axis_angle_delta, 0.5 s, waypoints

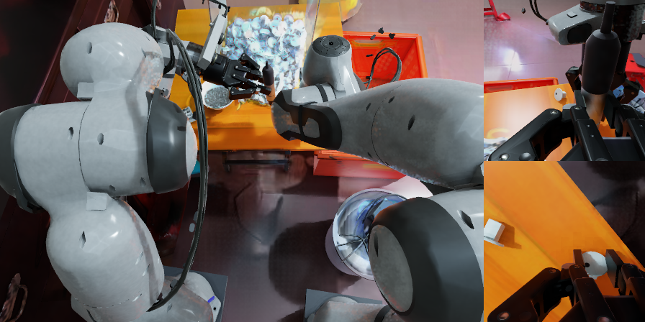R 489 -70 519, -3 0 -100, -82 57 2, 30. L 542 53 660, -9 -96 -27, -100 9 0, 26. Camera 65 1 1310, 37 12 -92, 15 -99 -7

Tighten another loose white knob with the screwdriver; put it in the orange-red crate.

right position: 1.6 -0.2 4.0; rotation: 0.16 0.49 -0.86 37.7; gripper: 0.0
left position: 0.0 0.0 0.0; gripper: 0.0
